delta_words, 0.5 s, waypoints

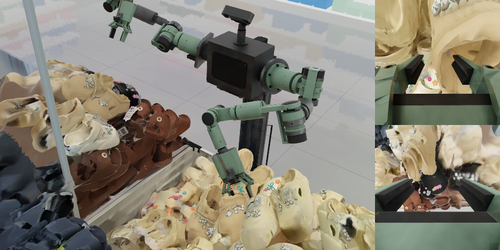R -354 821 1948, -34 84 -43, -72 6 69, 75. L 210 1120 1143, 39 81 -44, -89 46 4, 54. Camera 2248, 0 56 83, 100 0 0

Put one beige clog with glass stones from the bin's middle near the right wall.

R tipaway 0 L right 0 tipaway 0 close 42
